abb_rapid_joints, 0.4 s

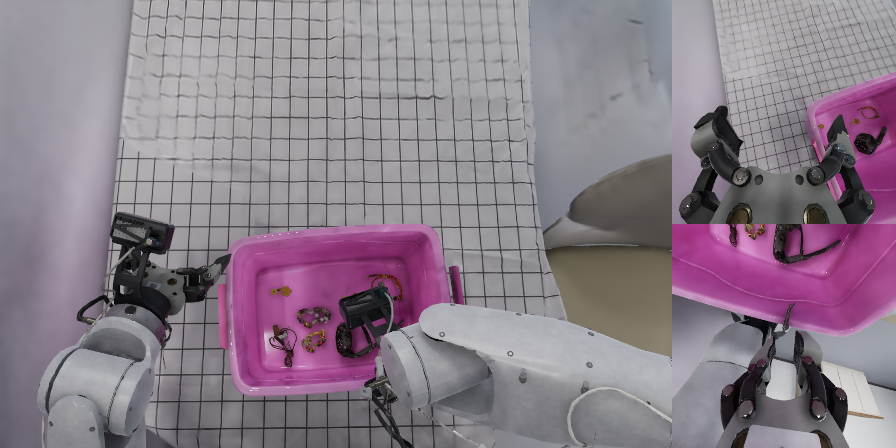R joints 26 -61 -31 -114 46 47 52, 276 -79 221, -16 5 -99, 39 -91 -11, 25. L joints 89 -85 -92 -126 78 -8 -65, 455 234 244, 79 -14 -60, -17 -99 0, 121. Camera 317 36 996, 24 -3 -97, 5 -100 4
T_ROB_R: MoveAbsJ [26.5,-61.3,-30.8,-114.1,45.6,46.5,52.0], vmax, fine, tool0;
T_ROB_R: g_MoveTo 25.0;
T_ROB_L: MoveAbsJ [88.7,-85.1,-92.3,-126.2,78.4,-7.6,-64.8], vmax, fine, tool0;
T_ROB_L: g_MoveTo 120.6;

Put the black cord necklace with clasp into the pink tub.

T_ROB_R: MoveAbsJ [26.0,-62.5,-33.7,-113.8,48.8,45.6,47.1], vmax, fine, tool0;
